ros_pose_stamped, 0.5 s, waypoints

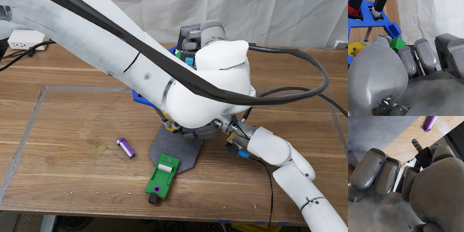R 531 23 109, -20 85 -49, -97 -23 -1, 26, tips -29 -149 234, -28 -187 237, -7 -141 131, 15 -145 126, 32 -144 124. L 521 24 380, 43 75 -50, 89 -45 8, 20, tips -47 146 236, -46 174 236, -18 134 146, 1 139 144, 16 150 121. Camera 2 10 853, 61 3 -79, 5 -100 1
right_pose: {position: {x: 0.5312, y: 0.0233, z: 0.1088}, orientation: {x: -0.678, y: 0.533, z: 0.395, w: 0.317}}
right_gripper: {position: 0.0257}
right_thumb: {thumb_x: -0.0291, thumb_y: -0.1495, thumb_z: 0.2336}
right_index: {index_x: -0.0280, index_y: -0.1870, index_z: 0.2366}
right_middle: {middle_x: -0.0067, middle_y: -0.1407, middle_z: 0.1314}
right_ring: {ring_x: 0.0152, ring_y: -0.1452, ring_z: 0.1264}
right_little: {little_x: 0.0317, little_y: -0.1442, little_z: 0.1242}
left_pose: {position: {x: 0.5210, y: 0.0236, z: 0.3799}, orientation: {x: -0.730, y: -0.469, z: -0.441, w: 0.230}}
left_gripper: {position: 0.0195}
left_thumb: {thumb_x: -0.0470, thumb_y: 0.1462, thumb_z: 0.2358}
left_index: {index_x: -0.0459, index_y: 0.1739, index_z: 0.2362}
left_middle: {middle_x: -0.0175, middle_y: 0.1344, middle_z: 0.1460}
left_ring: {ring_x: 0.0013, ring_y: 0.1385, ring_z: 0.1435}
left_little: {little_x: 0.0161, little_y: 0.1497, little_z: 0.1214}

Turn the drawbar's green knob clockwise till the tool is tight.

right_pose: {position: {x: 0.5314, y: 0.0231, z: 0.1083}, orientation: {x: -0.677, y: 0.533, z: 0.396, w: 0.317}}
right_gripper: {position: 0.0000}
right_thumb: {thumb_x: -0.0291, thumb_y: -0.1494, thumb_z: 0.2336}
right_index: {index_x: -0.0279, index_y: -0.1865, index_z: 0.2365}
right_ring: {ring_x: 0.0152, ring_y: -0.1452, ring_z: 0.1263}
right_little: {little_x: 0.0317, little_y: -0.1441, little_z: 0.1244}
left_pose: {position: {x: 0.5207, y: 0.0231, z: 0.3792}, orientation: {x: -0.788, y: -0.356, z: -0.473, w: 0.169}}
left_gripper: {position: 0.0000}
